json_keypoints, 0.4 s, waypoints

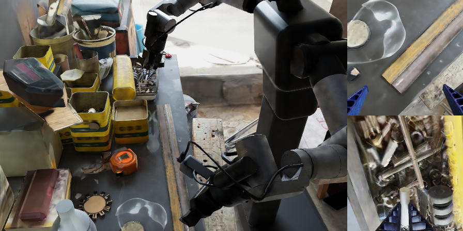R 495 -297 57, 26 3 -97, 95 -21 24, 11. L 378 465 98, 42 -40 -82, -67 -74 2, 103. Camera 471 980 784, -6 -80 -60, -100 8 0
{"right": {"points": [464.2, -301.0, 173.4, 480.0, -293.9, 53.6, 509.6, -300.4, 61.2]}, "left": {"points": [328.3, 513.1, 196.2, 336.8, 419.9, 99.3, 419.5, 510.5, 97.1]}}

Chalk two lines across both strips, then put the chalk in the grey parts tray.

{"right": {"points": [465.7, -300.8, 166.4, 487.1, -294.4, 48.1, 506.1, -298.5, 53.0]}, "left": {"points": [327.7, 513.6, 197.7, 335.8, 420.1, 100.8, 419.2, 511.0, 98.5]}}
